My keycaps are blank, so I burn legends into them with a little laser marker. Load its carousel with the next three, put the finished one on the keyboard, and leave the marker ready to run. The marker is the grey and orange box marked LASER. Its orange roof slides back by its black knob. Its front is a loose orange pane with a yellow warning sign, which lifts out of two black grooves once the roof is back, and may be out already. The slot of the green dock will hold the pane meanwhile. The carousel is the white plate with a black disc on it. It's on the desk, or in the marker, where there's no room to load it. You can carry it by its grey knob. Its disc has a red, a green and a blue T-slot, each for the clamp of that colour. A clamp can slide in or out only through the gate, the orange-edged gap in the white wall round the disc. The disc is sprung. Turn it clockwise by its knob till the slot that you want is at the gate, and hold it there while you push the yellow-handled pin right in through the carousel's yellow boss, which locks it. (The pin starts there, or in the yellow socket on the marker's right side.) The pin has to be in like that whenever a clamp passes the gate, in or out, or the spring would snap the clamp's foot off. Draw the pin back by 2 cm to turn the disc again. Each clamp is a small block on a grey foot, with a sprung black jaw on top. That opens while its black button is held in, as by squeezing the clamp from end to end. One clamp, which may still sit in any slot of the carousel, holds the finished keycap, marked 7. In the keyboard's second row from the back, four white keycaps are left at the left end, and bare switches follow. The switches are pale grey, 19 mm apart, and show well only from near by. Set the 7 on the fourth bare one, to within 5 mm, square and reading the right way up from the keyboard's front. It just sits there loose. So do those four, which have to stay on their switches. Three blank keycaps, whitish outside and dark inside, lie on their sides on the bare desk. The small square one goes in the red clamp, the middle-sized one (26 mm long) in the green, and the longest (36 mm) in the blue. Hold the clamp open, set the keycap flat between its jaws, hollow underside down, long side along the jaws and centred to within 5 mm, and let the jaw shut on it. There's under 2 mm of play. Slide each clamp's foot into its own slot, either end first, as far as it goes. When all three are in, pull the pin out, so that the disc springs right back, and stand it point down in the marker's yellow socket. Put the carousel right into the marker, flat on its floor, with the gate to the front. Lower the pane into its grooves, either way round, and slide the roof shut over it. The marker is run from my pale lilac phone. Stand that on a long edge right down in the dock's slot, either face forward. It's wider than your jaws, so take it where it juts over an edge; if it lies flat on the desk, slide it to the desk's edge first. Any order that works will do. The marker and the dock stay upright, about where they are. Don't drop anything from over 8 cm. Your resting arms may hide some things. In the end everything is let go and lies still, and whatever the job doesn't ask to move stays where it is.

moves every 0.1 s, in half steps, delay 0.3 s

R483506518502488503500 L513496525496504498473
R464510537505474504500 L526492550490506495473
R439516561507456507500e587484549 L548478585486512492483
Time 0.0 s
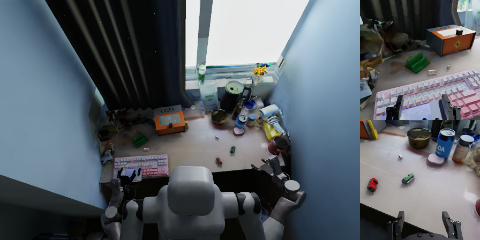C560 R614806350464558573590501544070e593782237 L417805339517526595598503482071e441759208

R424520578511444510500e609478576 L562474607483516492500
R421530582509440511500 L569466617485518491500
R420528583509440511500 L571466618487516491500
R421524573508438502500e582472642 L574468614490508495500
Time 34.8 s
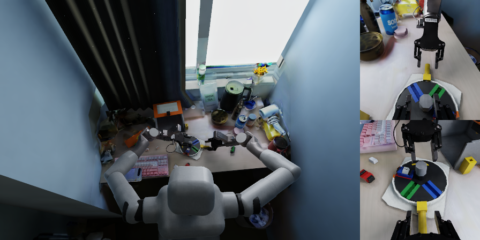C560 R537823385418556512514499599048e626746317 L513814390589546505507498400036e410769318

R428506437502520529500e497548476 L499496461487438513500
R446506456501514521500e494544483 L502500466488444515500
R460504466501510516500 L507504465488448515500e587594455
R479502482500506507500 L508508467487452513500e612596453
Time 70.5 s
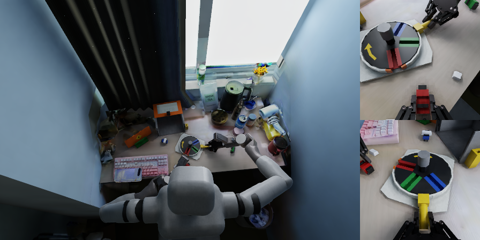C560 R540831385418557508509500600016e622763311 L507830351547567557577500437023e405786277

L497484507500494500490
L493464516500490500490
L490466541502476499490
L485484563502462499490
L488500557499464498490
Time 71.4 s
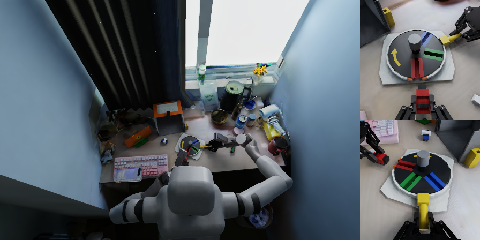C560 R540831385418557508509500600016e622762311 L503826362531567567590500457023e417793275

hold
hold
hold
L503498508
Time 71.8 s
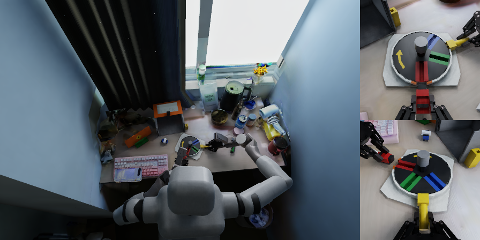C560 R540831385418557508509500600016e622762311 L503826364529568568592500461023e421795274

L504498514
L506498517
L506498517
L507500515
L504504514
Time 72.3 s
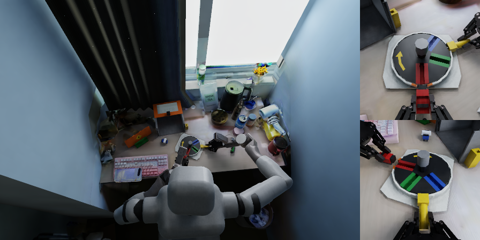C560 R540831385418557508509500600016e622762311 L503826366529568568592500461023e421796275

L505506511
L504506510
L507502515
L510500520
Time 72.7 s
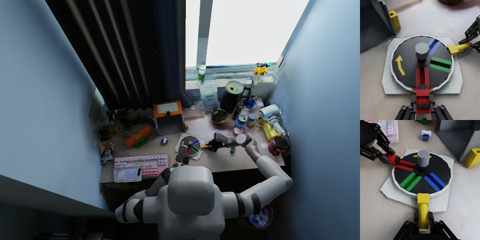C560 R540831385418557508509500600016e622762311 L504827368529568568592500461023e423796277

L510500524
L510500524
L510500524
L510500524
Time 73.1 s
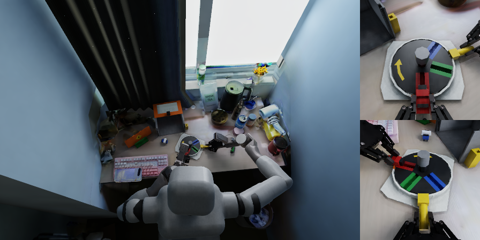C560 R540831385418557508509500600016e622762311 L506827371529567568592500461023e425797280

L505500516
L501500506
hold
hold
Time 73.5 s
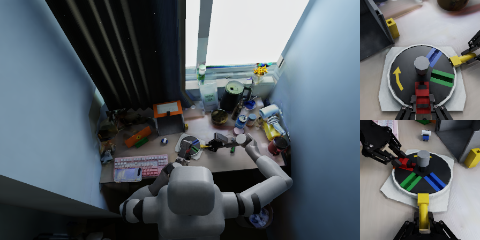C560 R540831385418557508509500600016e622762311 L508827376529568568592500461023e427797283

R500500500500500500519 L500500500500500500514
R500500500500500500519 L500500500500500500512
R500500500500500500517 L500478496500500500509
L498454489500502500500
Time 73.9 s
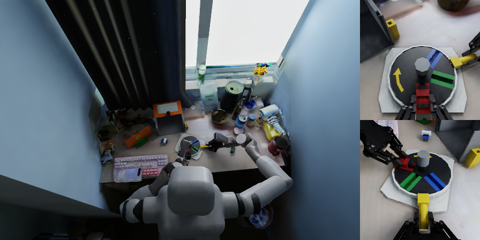C560 R540831385418557508509500600016e622762311 L508827376529568568592500461024e428797283

R502472496501502502500 L523454457502532499500
R504444495502504503500 L543468429500562500500
R479442478506526525525 L550492410497572507500
R451456455512546546525 L555502411495572510500
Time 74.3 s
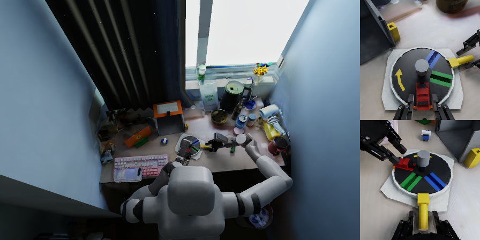C560 R540830385418557508509500600033e623762310 L509822374532568566590499457033e426796284

R450490432508540542516 L558518419492560517500e474452587
R460500440501530532500 L552524437493546519500e509468586
R480500468499514517500 L545522455493532516500
R493506481e499510484 L532516468495520510500
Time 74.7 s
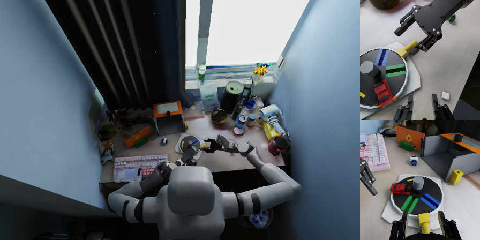C560 R534819382412537530531497595056e629759301 L520821356556572541560499420033e413788294

Re499508491 L517506485499510506500
L505504492e499490517
Le496490512
hold
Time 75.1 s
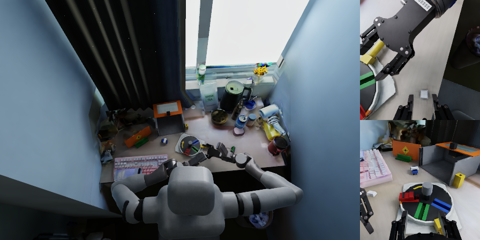C560 R530819377412527539541500591057e630760295 L528825347556579526542500409033e416784306

hold
hold
L503516501498500504500
L507532503495502508500
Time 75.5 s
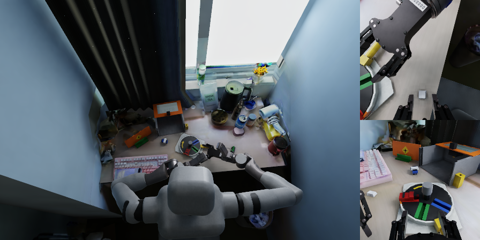C560 R530819376412527539540500591057e630761294 L528825347556579526541500409033e416783307

L508534502495504508500e510486531
L507528503499502506500e504480533
L503520505
L504518502
L503510501500502500477
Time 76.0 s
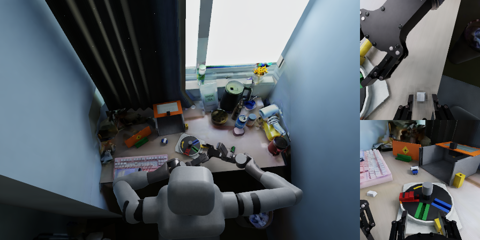C560 R530819376412527539540500591057e630761294 L529831347553582523540499409033e418782310

L501502502500502500477e497490511
L501498502500500500484e497490511
hold
hold
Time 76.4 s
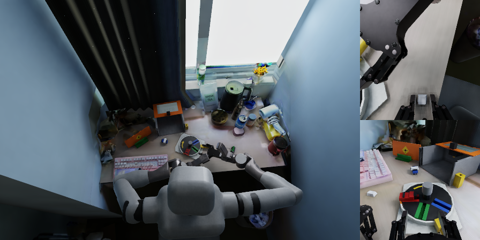C560 R530819376412527539540500591057e630761294 L530833348552582522540500408020e418781312

hold
L494478501501494497506
L486454504503488493500
R476504489 L461432517508464486500
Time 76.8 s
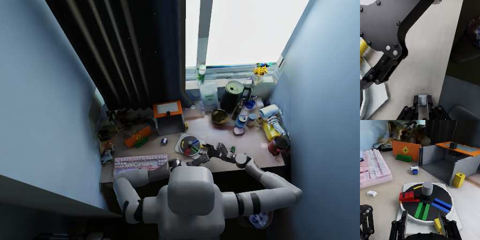C560 R530819376412527539540500591057e630761294 L530833348552582523540500408015e418780313

R452510476 L436426530513442480500
R423516475 L422446544512432481500e472524425
R409522483 L417468559508432486500e490518447
R420518500 L424484571509440492500
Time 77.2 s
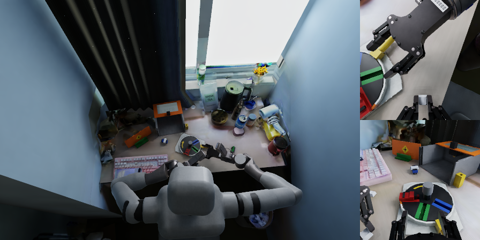C560 R528820376412528539541500591057e629762295 L524824352551578537556502417015e415783306

R440516514 L440490566506448491500
R461516520e466540510 L469502552502470496500
R465514515e470534505 L491510543499488498500
R482506509501500502476 L500508523e515510498
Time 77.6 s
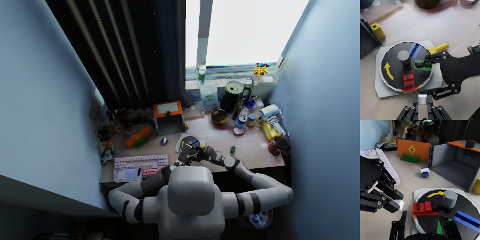C560 R513824373412528538540500592057e623771297 L508817365535569563587501451015e414788295

R495502503501500502476 L499502510e509508492
R501498502500500500483
R501498502500500500493
R501498502500500500493
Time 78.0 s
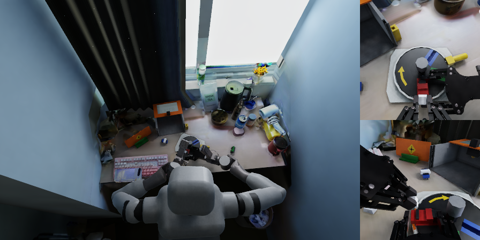C560 R507827376412527538540500592045e618776298 L506818372530569566591500459015e417790295

R500498500500500500493
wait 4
L507506515503500501500
L515512528504500500500
L513518525
L507522512
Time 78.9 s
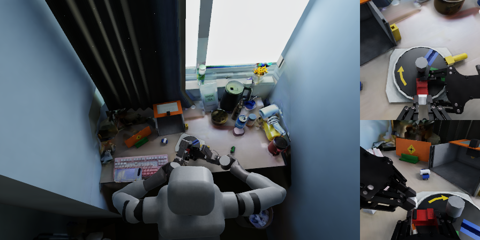C560 R507826376412527538540500592041e618776298 L506818372530569566591500459015e418790294

L502522503
L502522499
L500514496498500501500e504506488
L497508492495500503500e507508489
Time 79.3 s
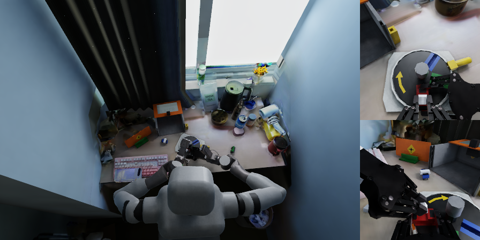C560 R507826376412527538540500592041e618776298 L508822376530568567591500460015e419791296

L500504496484500505500
L500504500478500509500
R500498504 L503502505476500510500
R501498506 L503502505478500509500
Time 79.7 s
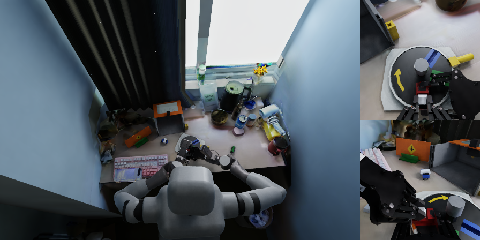C560 R507827375412528538540501592041e618776298 L507825375528572563591500459015e422792296

R500498504 L503500505487500506500
R502498503 Le504496514
Le494494509
hold
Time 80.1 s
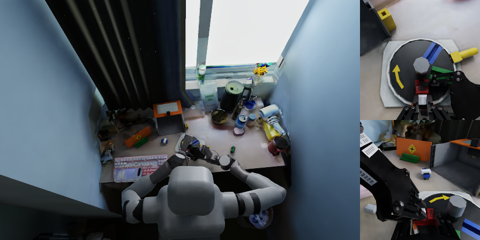C560 R507826376412528538540500592041e618776298 L508825375523582553591500459015e429794299

hold
hold
L499504498
L499506498
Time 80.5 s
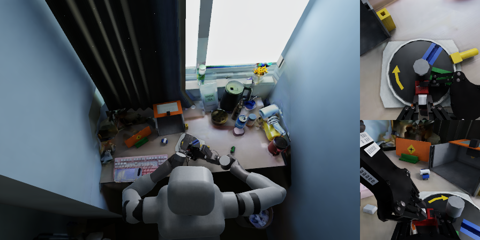C560 R507826376412527538540500592041e618776298 L508825376523582552591500459015e430793300

L499506498
L499504498e487492510
L499504498e487492510
L499504498
L499504498
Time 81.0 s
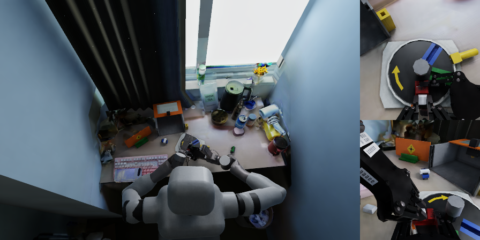C560 R507826376412528538540500592041e618776298 L508825376523582552591500460015e429793301

L499504498
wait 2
R498498501501500502516
R498498501501500502516
R500504500500500500512
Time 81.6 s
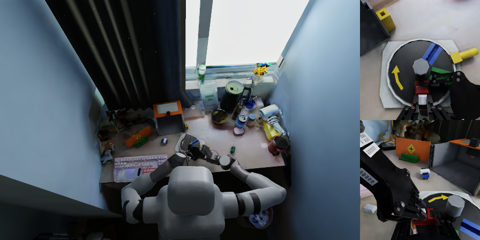C560 R508827376412528538540500592041e618776298 L508826376523582552591500459015e428792302

R501506497
R501506497
R501504497
R499504498
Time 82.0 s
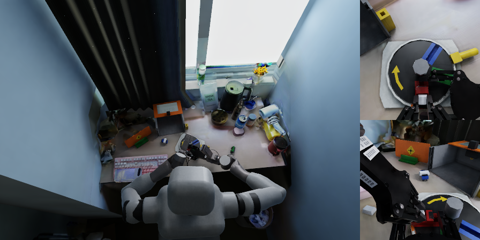C560 R507826376412527539540500592055e618776298 L508826376523582552591500459015e428792302

R519490488
R539478480
R578476477497490488500
R600478475495480477500 Le482484521
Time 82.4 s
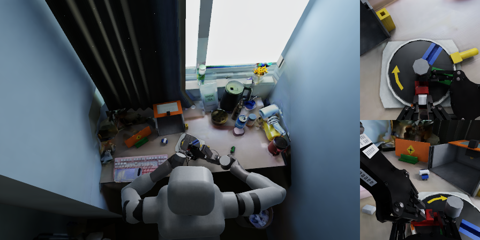C560 R508826376412527539540500592055e619775298 L508826376523582552591500459015e428792302

R612484513495476470483 L500502504e482480528
R604492539495474470483 L503500508
R590496569496476472488e490496537 L506500513
R578500579497480473500e474514549 L508500514
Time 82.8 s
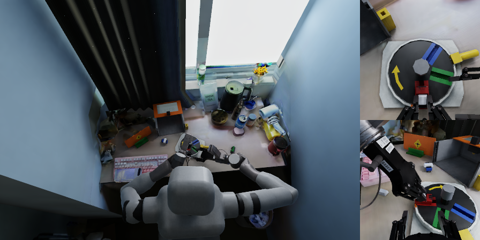C560 R525823370412539525527500596050e627764297 L508826376523582552591500460015e427791304

R550494568499486484500 L508500516e495482526
R533494550501492490500 L508500516e493480530
R517496527501496494500 L504500510
R505498511
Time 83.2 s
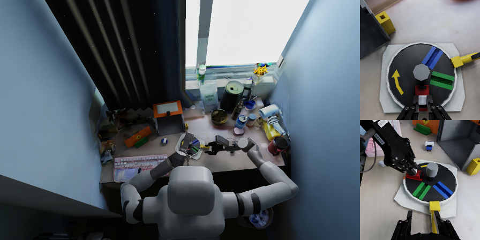C560 R539824380417554510512500599039e627762303 L509826378523582552591500460015e427789306

hold
hold
hold
hold
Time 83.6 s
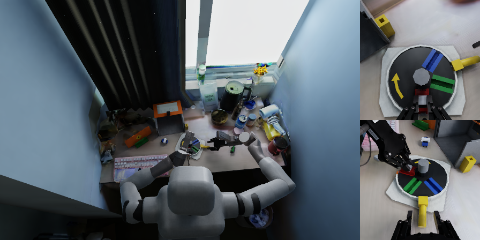C560 R542823385418557508509499600039e625762307 L510826379523582552591500459015e427787309

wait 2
L500500500500500500514
L500500500500500500510
L501498502499500498506
hold
L499496503
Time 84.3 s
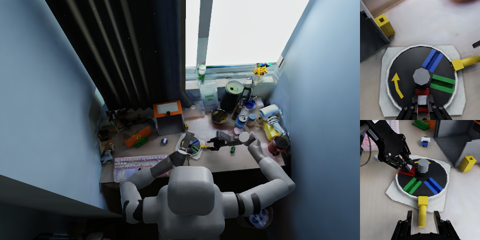C560 R542823385418557508510499600039e624763307 L510826379523582552591500459021e427787310

hold
L499478498511498495500
L500460496521498492500
L503448489534486486519
L504442488544472484519
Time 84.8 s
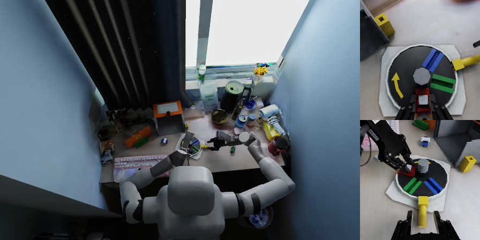C560 R542823385418557508510499600039e624763307 L509825380523582553592500460025e426787309

L517468501536470487513
L530494521527470490500e573542466
L522506531518474496500e576540467
L519518519510482496500
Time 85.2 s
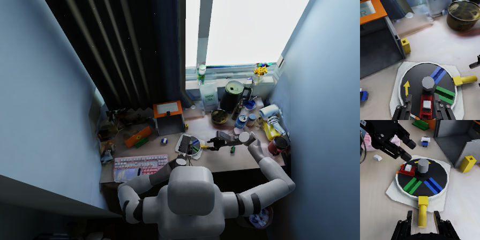C560 R542823385418557508510499600039e624763307 L509814381520562576597501474042e425790303

L508510514504490500500
L504506502e514506492
Le505504490
hold
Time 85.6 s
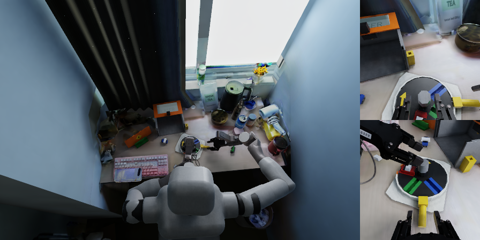C560 R542823385418557508510499600039e624763307 L512813387509550586600500490043e436795299

hold
hold
R494520501 L504516510
R489540505 L506534517
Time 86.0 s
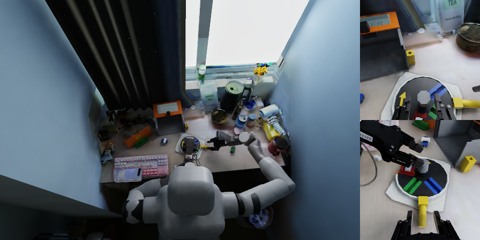C560 R542823385418557508510499600039e624763307 L512814387508551586600500491043e438796298

R488542503 L502540518e514510482
R489536502 L502536511e515512474
R496520500 L498526501497498499472
R497506499 L497510499499498498472
L498500501500500500481
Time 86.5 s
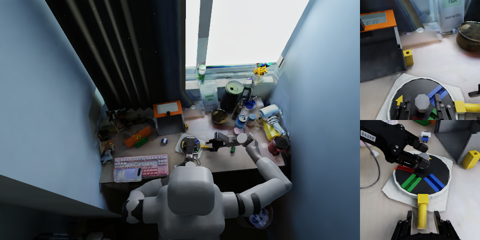C560 R541829386419557508509499600039e622765308 L514819390508550586600500490043e439797297

L500500500500500500490
L500500500500500500490
L500500500500500500490
R500500500500500500461
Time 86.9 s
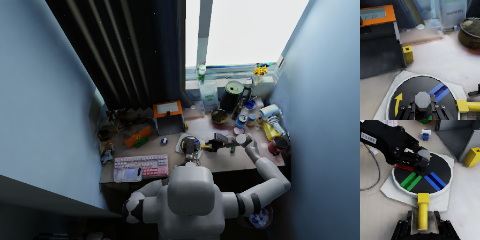C560 R540831385419557508509500600039e621766309 L513821390508550586600500491026e440798295

R500500500498500501461 L500500500500504500490
R507500500498500501474
R513500499500500500485 Le505506485
R518500498500500500485 Le510508482
R521500499500500500485
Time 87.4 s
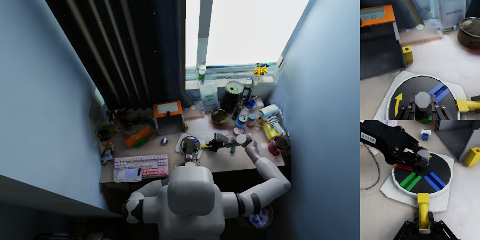C560 R540831385418557508509500600016e621766309 L513821390509550586599500490026e440798295

R521500499
R521500499
R513500499
R506500499 Le509504487
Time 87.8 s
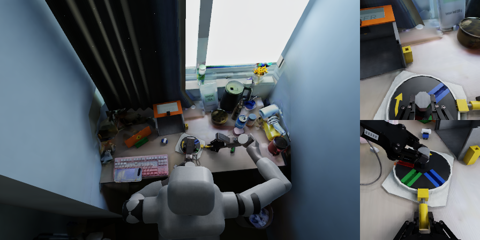C560 R544831385418557508509500600016e622766308 L513821390509551586599500489026e441798293

Le507504489
hold
hold
hold
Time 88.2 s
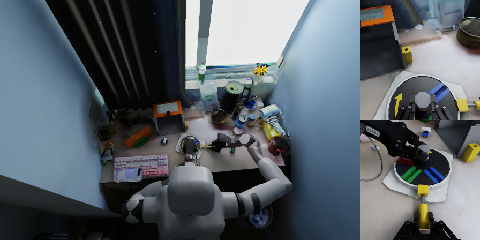C560 R545831385418557508509500600016e622765308 L513821390510550586599500489026e441798293

L501500502500520500490
L503500501500542500490
L498500501500556500490
L497500499501562502490
L496500498501564502490
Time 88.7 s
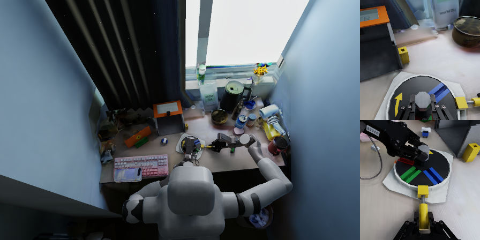C560 R545831385418557508509500600016e622765308 L514821390518550584598500479026e436797293

L494500499501564502490e415436530
L496500500501562502490e435438531
L493500504501562502490
L493502504502562503490
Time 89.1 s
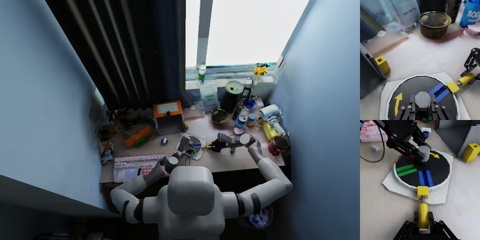C560 R545831385418557507509500600016e623765307 L516821389554550568579499438026e414786299

L493502504502562503490
L493500507502550503490
L492500510501538502490
L496500509501520502490
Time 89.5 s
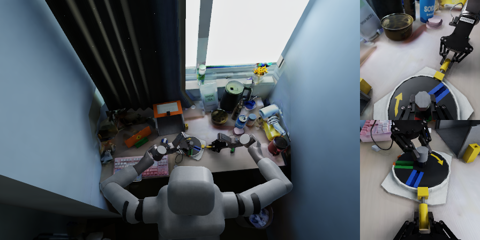C560 R545831385418557507509500600016e623765307 L516821388579550536543499410026e406775307

L496502509
L498502504e503508498
hold
hold
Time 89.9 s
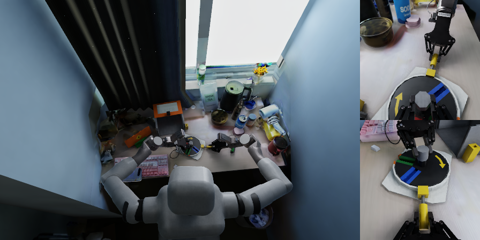C560 R545831385418557508509500600016e623765307 L515821388584550518521500402026e407770314

hold
hold
R493498500
R486496500499502498490
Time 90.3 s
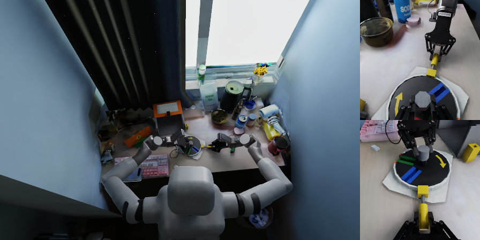C560 R545831385418557508509500600016e623765307 L515821388584551518521500402026e408771314

R479496501
R477498500
R476498503
R476498503
R484498501
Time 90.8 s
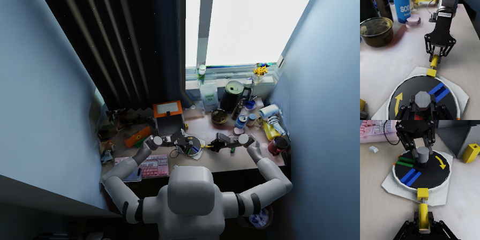C560 R543831385419558508511501599016e622765308 L515821389584551518521500402026e408771314

R493498500
R494498499
R494498499
R496498500
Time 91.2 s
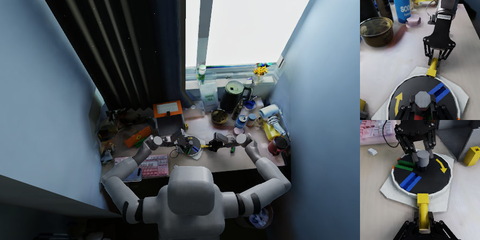C560 R540831385419558508511501599016e621766308 L515821389584551518521500402026e408771314

R496498500
R494498499
R494498499
R502500499501500502519
R506500499501500502519
R506502499500500500517
R507502500
R513480499
R520458497
